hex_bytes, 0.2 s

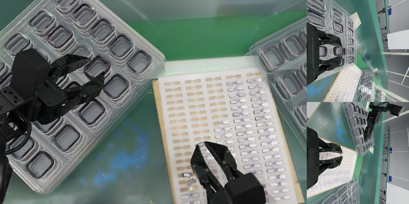R 97 772 110, -31 57 76, 92 -3 39, 13. L -121 776 275, 56 57 60, 73 -1 -68, 39. Camera 863, 0 97 25, 100 0 0

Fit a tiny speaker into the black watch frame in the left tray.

86982D8138237CD7DCE428B985B7B882B81F87CFFF
